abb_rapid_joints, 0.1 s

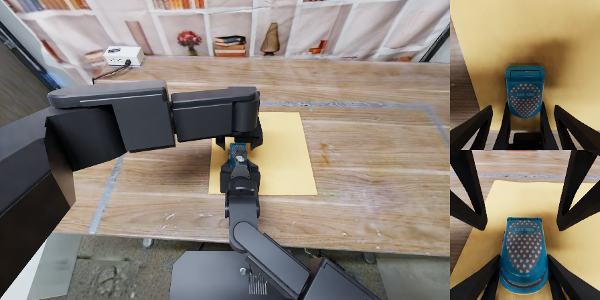R joints 0 2 50 -89 -3 -50 23, 488 -10 20, 90 0 -44, 0 -100 0, 52. L joints 59 -7 -89 82 83 75 -70, 521 -8 60, -6 0 -100, -1 -100 0, 72. Torso joints 0. Base. Camera 222 23 545, 51 1 -86, 0 -100 -1
T_ROB_R: MoveAbsJ [0.1,1.5,50.3,-89.5,-3.1,-50.4,23.2], vmax, fine, tool0;
T_ROB_R: g_MoveTo 51.8;
T_ROB_L: MoveAbsJ [58.9,-7.0,-88.5,82.4,83.0,74.6,-69.5], vmax, fine, tool0;
T_ROB_L: g_MoveTo 72.0;
Set_torso [0.0];
Set_base [0.0,0.0,0.0];

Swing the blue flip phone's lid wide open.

T_ROB_R: MoveAbsJ [0.2,1.9,50.6,-89.4,-3.1,-50.3,23.2], vmax, fine, tool0;
T_ROB_R: g_MoveTo 11.3;
T_ROB_L: g_MoveTo 71.9;
Set_base [-0.1,0.0,0.0];
